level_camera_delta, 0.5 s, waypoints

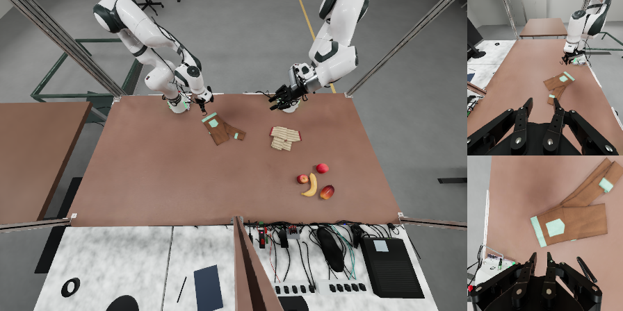R -244 859 716, -6 99 9, 30 11 -95, 27. L 213 583 521, -71 71 -1, -2 0 100, 51. Camera 1040, 0 94 35, 100 0 0

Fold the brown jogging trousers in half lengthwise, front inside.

R474626528511464503499 L500500500500500500499
